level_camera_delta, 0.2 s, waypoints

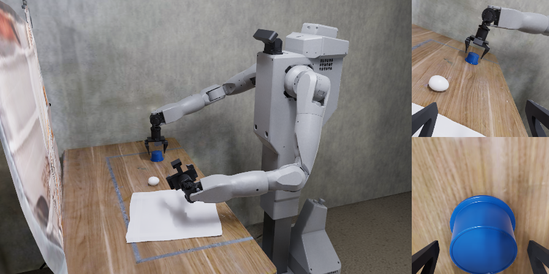R -297 857 2078, -1 100 0, -97 0 -23, 89. L -127 746 1573, -33 -1 95, 88 -36 30, 89. Base. Head 0 50. Camera 904, 0 34 94, 100 0 0

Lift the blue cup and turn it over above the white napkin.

R499507501 L500500500500500500500 B500500500
